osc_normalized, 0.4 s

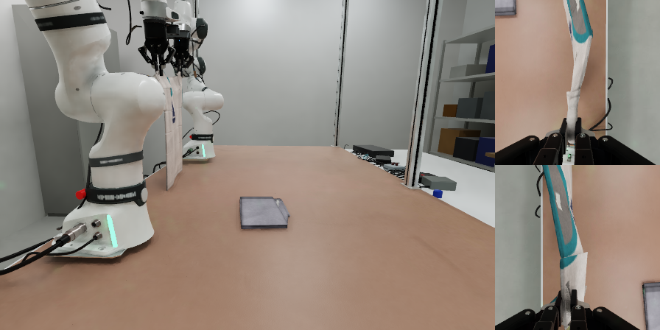R -37 -95 456, -1 12 -99, 100 1 -1, 12. L -49 236 486, -3 -24 -97, -100 -2 3, 12. Camera 331 -1159 340, -4 98 -21, 100 4 0

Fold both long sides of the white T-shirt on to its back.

[0.524, 0.006, -0.348, -0.010, 0.007, 0.001, 1.00, 0.526, 0.008, -0.346, -0.001, -0.001, -0.006, 1.00]
